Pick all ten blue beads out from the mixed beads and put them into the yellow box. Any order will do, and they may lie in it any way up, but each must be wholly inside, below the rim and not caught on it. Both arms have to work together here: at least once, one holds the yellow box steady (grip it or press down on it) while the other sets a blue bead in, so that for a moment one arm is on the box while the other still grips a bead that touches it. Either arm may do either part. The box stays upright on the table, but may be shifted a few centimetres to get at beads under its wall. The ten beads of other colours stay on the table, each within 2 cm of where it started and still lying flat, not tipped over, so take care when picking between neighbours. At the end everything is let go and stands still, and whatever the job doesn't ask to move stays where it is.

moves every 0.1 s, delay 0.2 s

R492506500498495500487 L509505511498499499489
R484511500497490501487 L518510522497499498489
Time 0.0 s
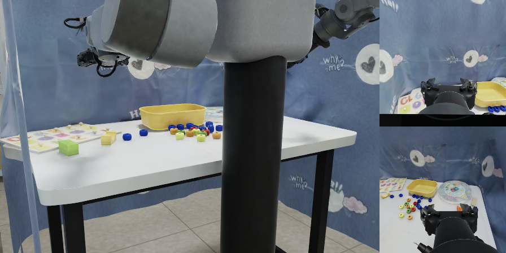C513 R570516535444559558572501570090e653445414 L434510499466525591594498535089e492493350

R480513502497488501491 L524510528497499496493e489515520
R487508502498493500500 L515508517498499497500e482508510
R487508502497493499488 L516508518498500498489
R484511500496490499488 L518514523496499498489
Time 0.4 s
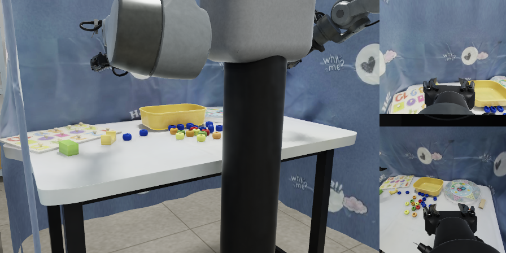C513 R564520535437561548563504578077e657447424 L441513507465530589593496537079e490497356

R481512502497488499492 L522514528497499497493e491516526
R488508502498492499500 L514509518e482508514
R489507502497492498487e509494535 L514512518497500499490
R486510500496490497488e510491545 L515517523496499498489
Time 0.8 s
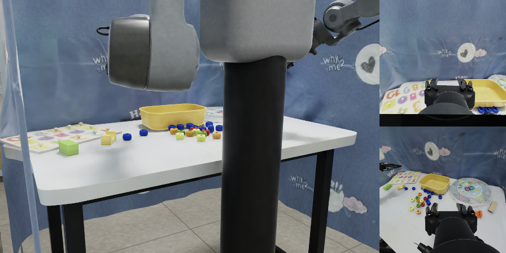C513 R558524536432563536552507585066e661447437 L447518515465535587592495539069e487502364

R484511501496488496492 L519518528497499496493e492513530
R489507500497492498500 L511513517498500498500e481507517
R490506502498493497487 L510515517497500499489
R487509500497491496487 L510521521496499498489
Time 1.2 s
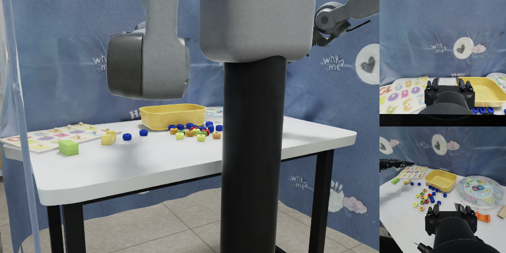C513 R554527535430567525542510590054e663446451 L453524523465539585591494541059e485506372

R485509501497489495492e500483555 L514523526496499497493e491509531
R490506502498493496500e500483541 L507516516497499498500e480505519
R490508500498491494500 L506517517497500498500
R487512498496489492500 L505524521496498497500
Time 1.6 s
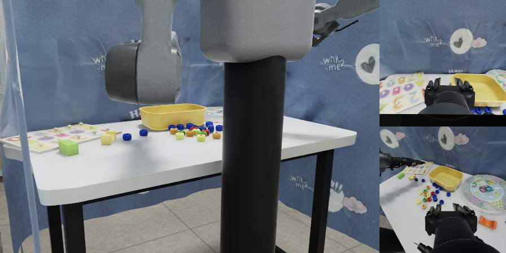C513 R549530536432571515533512594041e663442466 L457532531465545582590493543049e482509381

R488508502497490493500 L506521518496498497500e490504524
R488508503498489491500 L504521515495499497500e482502522
R487510501498487489500 L500521516494499498500
R491506502500490492500 L501514511496499498500
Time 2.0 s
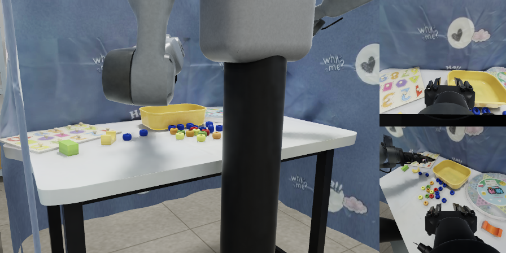C513 R544535535439579501521516597041e658433488 L459541538465552578589491545049e479510391

R492506502500490490500 L500512509e483499511
R491508500499490488500 L498515509e475498510
R493506501501491491500e469476537 L497511507
R495507500501491489500 L500509506
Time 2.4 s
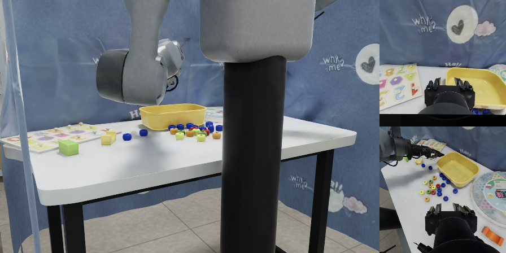C513 R540537536451587492509515598041e647422508 L459547543465555576588491547049e474511397

R495508500501491487500 L498510506e481497508
R492503501502492491500 L499508505e477496507
R494504500502493491500 L497506504
R496505500503493489500e453471527 L500505504
